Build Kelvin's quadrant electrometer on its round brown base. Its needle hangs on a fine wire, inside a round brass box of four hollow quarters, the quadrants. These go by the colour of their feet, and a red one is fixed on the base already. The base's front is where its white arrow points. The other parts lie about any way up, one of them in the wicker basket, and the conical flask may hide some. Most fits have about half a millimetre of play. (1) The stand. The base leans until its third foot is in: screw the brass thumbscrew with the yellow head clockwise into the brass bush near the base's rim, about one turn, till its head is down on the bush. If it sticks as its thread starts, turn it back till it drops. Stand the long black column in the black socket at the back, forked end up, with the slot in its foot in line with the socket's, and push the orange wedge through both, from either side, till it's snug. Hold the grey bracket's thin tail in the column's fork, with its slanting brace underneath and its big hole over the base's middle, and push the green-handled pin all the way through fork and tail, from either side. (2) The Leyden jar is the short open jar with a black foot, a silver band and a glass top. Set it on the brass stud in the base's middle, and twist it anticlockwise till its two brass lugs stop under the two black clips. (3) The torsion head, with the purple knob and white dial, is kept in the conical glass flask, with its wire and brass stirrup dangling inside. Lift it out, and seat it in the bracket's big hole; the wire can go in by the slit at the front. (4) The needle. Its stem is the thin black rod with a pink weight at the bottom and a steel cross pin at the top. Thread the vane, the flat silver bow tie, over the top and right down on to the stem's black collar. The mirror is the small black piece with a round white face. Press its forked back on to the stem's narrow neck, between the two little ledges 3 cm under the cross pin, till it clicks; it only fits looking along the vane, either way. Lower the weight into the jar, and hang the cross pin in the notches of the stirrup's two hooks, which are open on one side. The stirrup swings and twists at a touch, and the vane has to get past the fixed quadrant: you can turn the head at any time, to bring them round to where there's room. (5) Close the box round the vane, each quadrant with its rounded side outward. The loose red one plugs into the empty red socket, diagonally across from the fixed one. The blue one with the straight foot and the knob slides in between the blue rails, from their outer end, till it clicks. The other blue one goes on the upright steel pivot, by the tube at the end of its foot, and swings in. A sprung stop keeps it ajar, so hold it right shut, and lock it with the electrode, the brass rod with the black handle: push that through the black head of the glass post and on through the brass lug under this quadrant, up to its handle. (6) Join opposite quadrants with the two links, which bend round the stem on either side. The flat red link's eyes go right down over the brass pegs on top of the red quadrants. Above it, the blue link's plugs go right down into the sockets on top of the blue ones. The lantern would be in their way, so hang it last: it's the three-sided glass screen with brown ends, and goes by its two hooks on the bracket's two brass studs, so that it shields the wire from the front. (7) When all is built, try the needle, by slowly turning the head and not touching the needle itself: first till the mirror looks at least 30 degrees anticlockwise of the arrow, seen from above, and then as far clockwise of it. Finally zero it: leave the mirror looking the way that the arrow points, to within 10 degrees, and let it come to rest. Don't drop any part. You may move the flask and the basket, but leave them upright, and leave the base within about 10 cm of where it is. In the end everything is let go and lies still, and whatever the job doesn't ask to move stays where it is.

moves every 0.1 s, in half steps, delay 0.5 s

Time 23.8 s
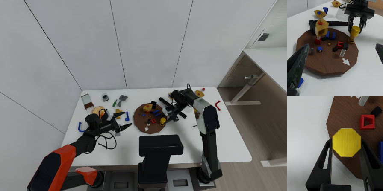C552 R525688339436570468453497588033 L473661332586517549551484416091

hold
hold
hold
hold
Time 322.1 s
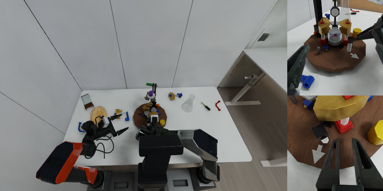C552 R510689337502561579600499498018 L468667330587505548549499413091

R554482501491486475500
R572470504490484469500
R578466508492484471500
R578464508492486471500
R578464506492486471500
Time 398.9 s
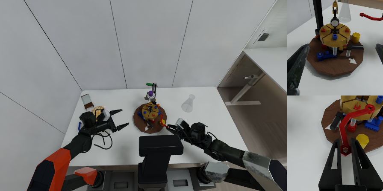C552 R527666321427539556561499579014 L470655331586516548549499413091

R453540551494500496490
R464530566494500496490
R479520553496502496490
R485520553496502496490
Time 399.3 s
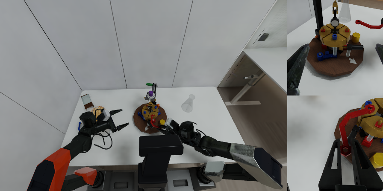C552 R512665321422538550553500585014 L470655331586516548549499413091

R485516553
R487514553
R502518544
R512518535
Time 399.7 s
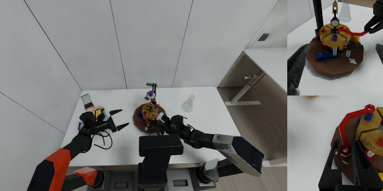C552 R504669330422539549553500585014 L470655331586516548549499413091

R516512531
R511508521
R509508517
R509508513
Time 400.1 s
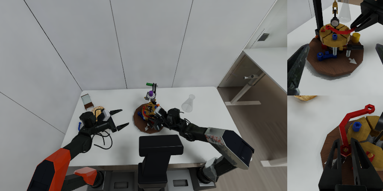C552 R502669339422539549553500585014 L470655331586516548549499413091

R509508515
R509508513
R509508513
R509508513
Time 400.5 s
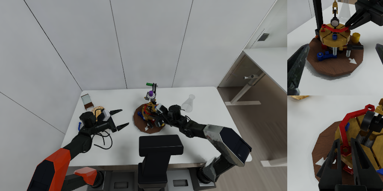C552 R504670344422540549553500585014 L470655331586516548549499413091

R506508508
R502506504
R500506500
R500504500
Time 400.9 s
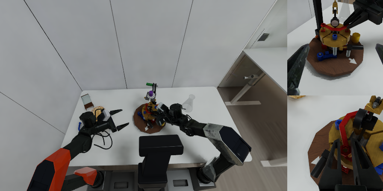C552 R506671346422540549553500585014 L470655331586516548549499413091

R500506500
R500504500
R500504500
hold
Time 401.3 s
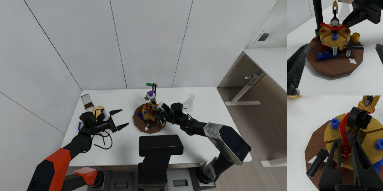C552 R507671347423540549554500584014 L470655331586516548549499413091

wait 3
R500504500
R500508500498500500490
R500512500
R500514500
R500516498
R500518498
R500512500
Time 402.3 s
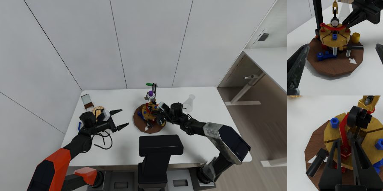C552 R507672347422541548553501585014 L470655331586516548549499413091

R500506500
hold
hold
hold
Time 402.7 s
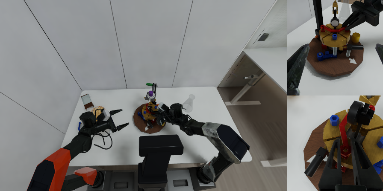C552 R507674347422541548553501585014 L470655331586516548549499413091

R500508500
R500514500500502502490
R500516498
R500512498
R500508498
R500508498
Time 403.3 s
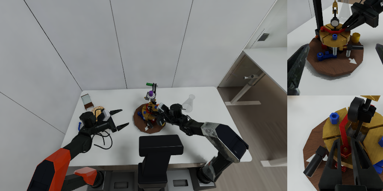C552 R507675347422541548553501585014 L470655331586516548549499413091

R500508498
R500508498
R500508498
R500508498
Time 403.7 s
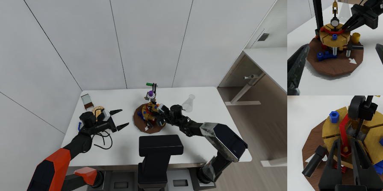C552 R507676347422539549553500585014 L470655331586516548549499413091

R500506498
R500506500
R500506500
R500506500
R500506500
R500506500
R500506500
R500506500
R500504500
R500506500
R500500500
R500496500
R500496500500500498514
R500496500500500500512
R500494500502500502509
R498492500
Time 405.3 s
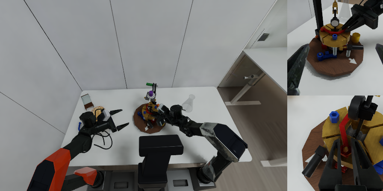C552 R507676347422539549553501585014 L470655331586516548549499413091

R498492500
R500492498
R508488492
R519484487502498500500
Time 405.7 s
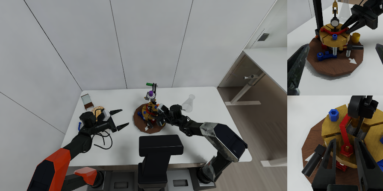C552 R507676347423541549554501584024 L470655331586516548549499413091

R527480483
R527476485
R523474489
R518472493506500504500
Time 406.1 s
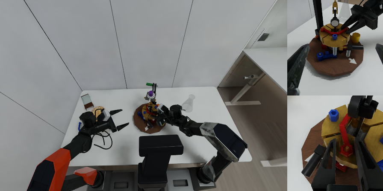C552 R507676347423541549554501584025 L470655331586516548549499413091

R514472495506500504500
R514472495506498502500
R514474493506498502500
R514472495508500504500
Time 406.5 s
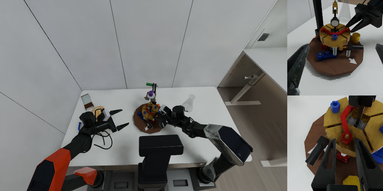C552 R511676344423543548554502584025 L470655331586516548549499413091

R508474496508500504500
R504478500508498504500
R502480502506498502500
R502484502506500502500
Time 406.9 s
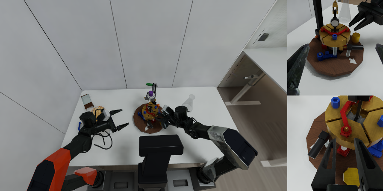C552 R514675343423544547554503584025 L470655331586516548549499413091

R500482502508498502500
R500480502508498504500
R500486502
R500492502
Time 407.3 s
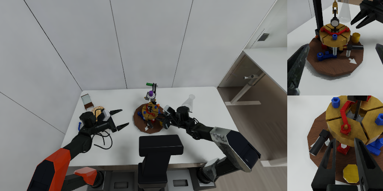C552 R515674342423543547554503584025 L470655331586516548549499413091

hold
hold
hold
hold
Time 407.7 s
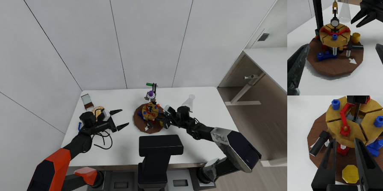C552 R515673342423541548553502585025 L470655331586516548549499413091

hold
L476512501503490512493
L452522499505480522493
L440522497505478526488
L438520497504480528491
L438520497502480530488
L438520497500480530491
L440520497500482530488
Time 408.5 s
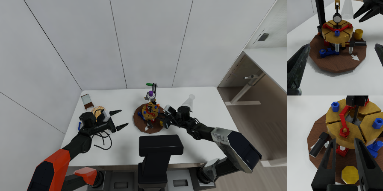C552 R515672342422541548553501585025 L468658332583520552552503415087

L438522497498484532491
L438522495494486534486
L438522497494488532490
L438520497492490532487
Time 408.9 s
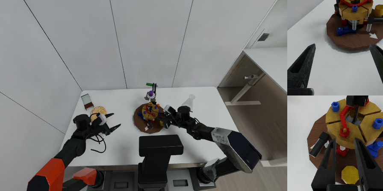C552 R515672342422540548553501585025 L456663331569535563561517423072

L436524496490490533491
L438526499488492533487
L438528497486494531491
L438528497482496531488
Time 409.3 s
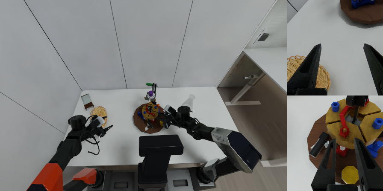C552 R515672342422540548553501585025 L444669330553551568562531428056

L436526496480496529492
L438526499480498529500
L438528497478500529500
L438528495476504527500
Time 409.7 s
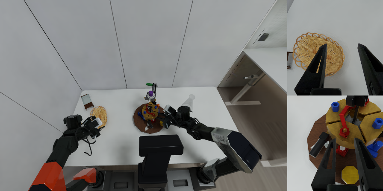C552 R515672342422540548553501585025 L433673329537564567558541429041

L438528497475504525500
L436528496473506523500
L438528497473508521500
L438528495471508518500
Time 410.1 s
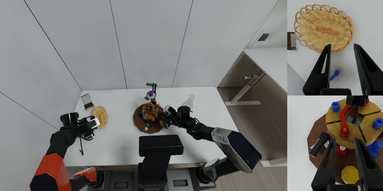C552 R515672342422540548553501585025 L420678328520578559548545425030

L442528495471508516500
L462518498481504509500
L472518500486504505500
L472520498486506505500
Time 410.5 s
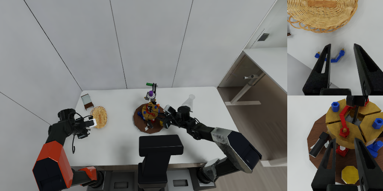C552 R515672342422540548553501585025 L407685327505590543534538414030

L472524498486506505500
L482516499490502503500
L492514502
L498516502
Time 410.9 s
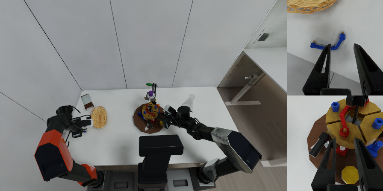C552 R515672342422540548553501585025 L397689326497596528526528407030

L498518504
L500520502
L500520502
L500518502
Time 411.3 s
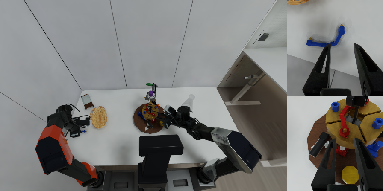C552 R515672342422540548553501585025 L393692326495598521522522405030

L500516502
L500510502
L500506500
hold
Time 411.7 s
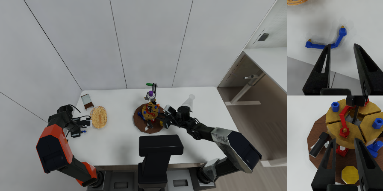C552 R515672342422540548553501585025 L393695327495598521522522405030

hold
L498516502
L498526502
L500530500
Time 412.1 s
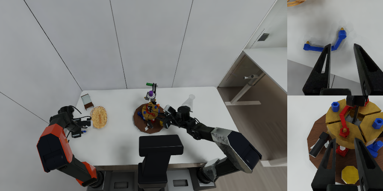C552 R515672342422540548553501585025 L393697327495598521523521405030

L500524500
L498520500
L498518500
L500514500
L500514502
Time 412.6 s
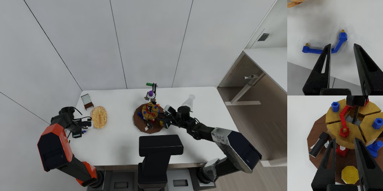C552 R515672342422540548553501585025 L392700327495598521523522405030

L498516502
L500514502
L500508500
hold
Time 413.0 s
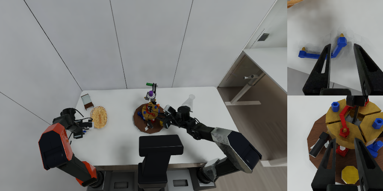C552 R515672342422540548553501585025 L392703328495598521523521405030

L500502500500500500470
L500502500500500500470
L500502500500500500484
L500502500500500500488
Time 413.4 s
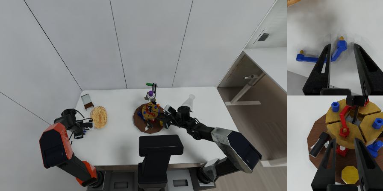C552 R515672342422540548553501585025 L392706328495598521523521405030

L500502498500500500488
L500502498500500500488
hold
hold
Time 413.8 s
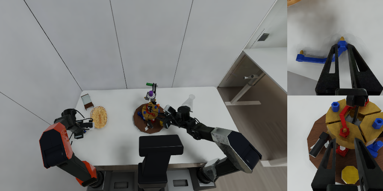C552 R515672342422540548553501585025 L392706328495598521523521405013

hold
hold
L500486500
L502470500
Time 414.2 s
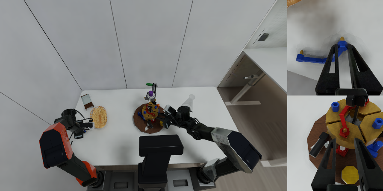C552 R515672342422540548553501585025 L392706328495598521523522405013

L500456502
L498450508
L498464508
L498480506
L498490504
L498490504
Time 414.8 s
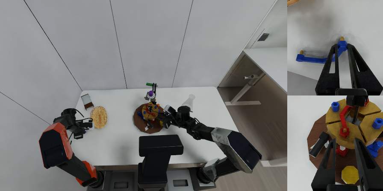C552 R515672342422540548553501585025 L393704327496598519523519405013

L498490504
L498490504
L498492502
L500496502
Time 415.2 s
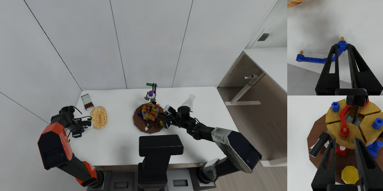C552 R515672342422540548553501585025 L392700328495598519523520405013

hold
hold
hold
R491494483492504506500 L504470494
R482490467483508511500 L509442488
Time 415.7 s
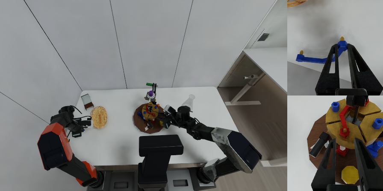C552 R515672342422540548553501585025 L392699328495598520523521405013

R475486455481506515500 L511424489
R473484448481504515500 L534442494506494496490
R473484448479504515500 L556462499510486495490
R475484451481504515500 L564474500510486493490
R475486451481504513496 L570480500511488491490
R475488449481504513500 L574486498511488491490
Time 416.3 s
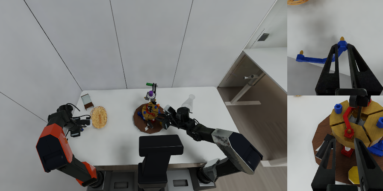C552 R513671339422540549556510582025 L393692326495598520523520405013

R475486449481504515500 L576486500511488491490
R473484448481504515500 L576484502511488489490
R473486448481504515500 L578486502509490486490
R473484448481504515500 L576486502509490486490
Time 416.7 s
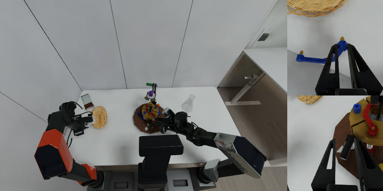C552 R509669332421539547559527576024 L403684326497597526535525410013

R482490465489502509500 L576486502509490484490
R491492481 L578484502509490484490
R498496494 L576484502509490484490
R500498496 L578484502507490482490
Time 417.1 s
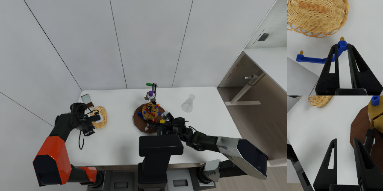C552 R505667324420538546559542568022 L418680326501595532548527417013

L578484502505490480490
L578484504505492480490
L578486504503490480490
L578486504501490478490
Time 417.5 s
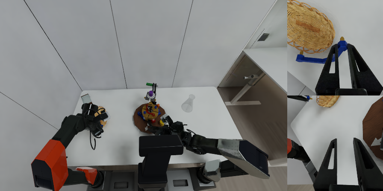C552 R502665319419536545558549565022 L432678326508592537560525424013

L574488504501492480490
L574488504499492480490
L578488502497492478490
L572488504497492478490
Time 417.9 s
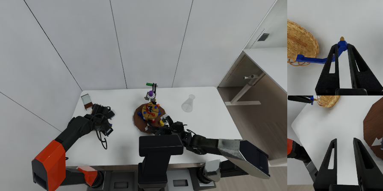C552 R502665319419536545558550565022 L447674327517589542571518432013

L572488502497492478490
L576488502495492476490
L570490502493494480490
L568490502491494479490
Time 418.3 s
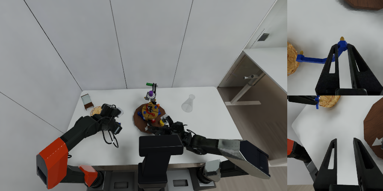C552 R502665319419536545558550564022 L461671327526586543579507439013

L568488502491494479490
L564490504493496482490
L542496502497498490490
L532498502494498492490
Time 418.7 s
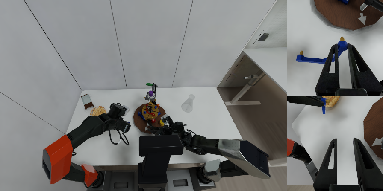C552 R502665318419536545558550564022 L474668327537582543583492445013

L532496502493498490490
L532498502495498490490
L528500502496498492490
L524500501496500494490
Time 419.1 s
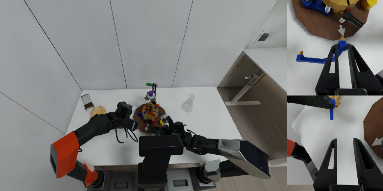C552 R502665318419536545558550564022 L485666327545579541584478450013

L522500501496500496490
L520500501496498496490
L520500501496498496490
L520500501496500496490
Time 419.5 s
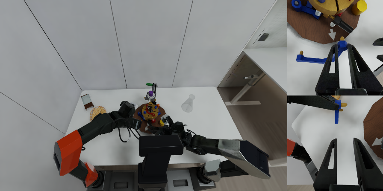C552 R502665318419536545558550564022 L490665327549578539584471453013

L514502501
L506504500
L504504500
L504504500
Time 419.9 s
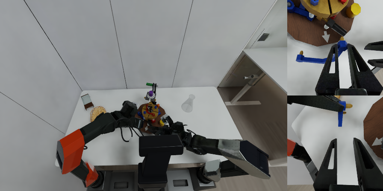C552 R502665318419536545558550564022 L494664328551577538583467455013

L504504500
L504504500
L504504500
hold
